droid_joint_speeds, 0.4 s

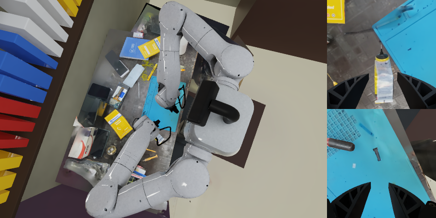R joints 1 -65 -40 -129 -53 -41 47, 173 -48 65, -7 0 -100, -92 38 6, 30. L joints 2 -45 36 -131 -142 16 62, 210 121 62, 1 0 -100, -38 -92 0, 56. Camera 126 130 1091, 6 -15 -99, -92 -40 0

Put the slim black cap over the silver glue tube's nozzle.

[0.21, -0.32, -0.27, -0.12, -0.42, -0.29, -0.24, 0.66, 0.00, 0.00, 0.00, 0.00, 0.00, 0.00, 0.00, 0.37]
